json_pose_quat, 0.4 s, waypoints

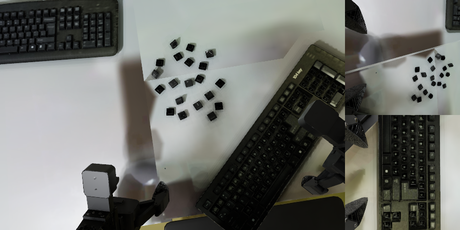R 256 -95 29, 13 12 -98, 69 -72 1, 92. L 276 283 44, 54 -28 -80, -26 -95 16, 92. Camera 180 175 865, 26 2 -96, -15 -99 -7
{"right": {"position": [0.256, -0.095, 0.029], "rotation": [0.029, -0.924, -0.371, -0.084], "gripper": 0.092}, "left": {"position": [0.276, 0.283, 0.044], "rotation": [0.115, 0.942, -0.102, 0.298], "gripper": 0.092}}

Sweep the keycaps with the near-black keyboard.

{"right": {"position": [0.264, -0.093, 0.005], "rotation": [0.027, -0.924, -0.373, -0.082]}, "left": {"position": [0.291, 0.290, 0.045], "rotation": [0.118, 0.937, -0.167, 0.282]}}
